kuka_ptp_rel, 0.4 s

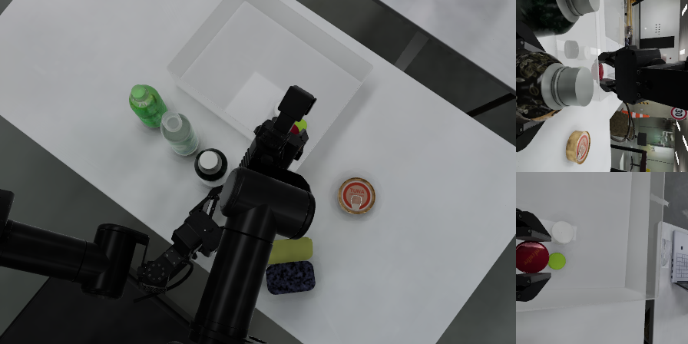R joints -45 -4 30 -51 -44 51 -24, 650 -104 84, 59 5 -81, 8 -100 0, 37. L joints -29 1 -86 -55 46 -22 54, 480 -110 61, 95 -17 -26, -17 -99 1, 65. Camera 409 -205 1027, 14 11 -98, 61 -80 0

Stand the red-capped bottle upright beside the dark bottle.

R: PTP_REL {A1 -3.16, A2 1.13, A3 4.95, A4 8.70, A5 -2.29, A6 -5.84, A7 2.87}
R: GRIP(0.0)
L: GRIP(24.2)
